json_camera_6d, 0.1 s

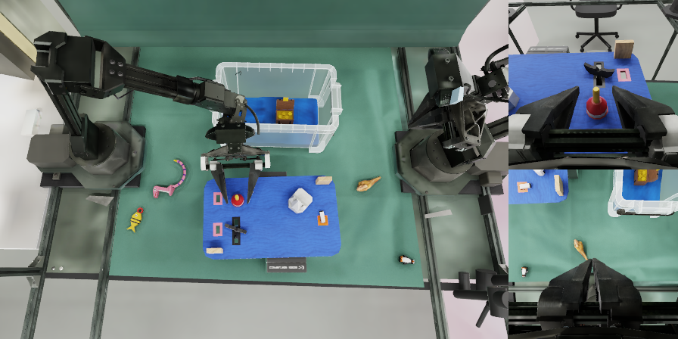R 310 -88 612, -41 27 87, 1 -95 30, 0. L -38 60 704, 4 100 -3, -100 4 2, 41. Camera 873, -1 -30 -95
{"right": {"position": [0.310, -0.088, 0.612], "rotation": [-0.911, -0.134, -0.390, 0.013, -0.954, 0.299], "gripper": 0.000}, "left": {"position": [-0.038, 0.060, 0.704], "rotation": [-0.019, -0.026, -0.999, -0.999, 0.041, 0.018], "gripper": 0.041}}

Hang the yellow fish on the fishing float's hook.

{"right": {"position": [0.310, -0.088, 0.612], "rotation": [-0.911, -0.132, -0.390, 0.011, -0.954, 0.298], "gripper": 0.000}, "left": {"position": [-0.040, 0.038, 0.703], "rotation": [-0.020, -0.026, -0.999, -0.999, 0.040, 0.019], "gripper": 0.041}}
